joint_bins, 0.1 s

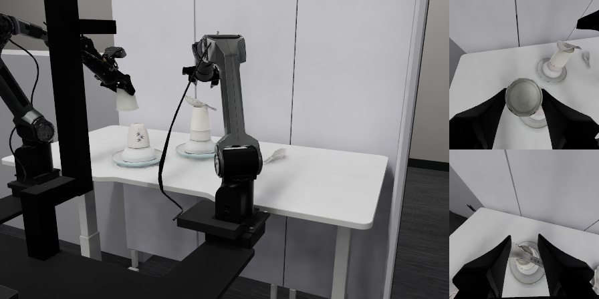R joints 38 116 -102 -19 25 31, 488 32 254, 75 42 -52, 41 -90 -14, 48. L joints -10 65 -44 -1 25 1, 324 243 234, 73 -14 -67, -19 -98 -1, 58. Camera -818 -645 426, 88 40 -27, 42 -91 1

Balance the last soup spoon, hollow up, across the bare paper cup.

121 130 131 123 130 137 122 121 130 128 129 129 127 143
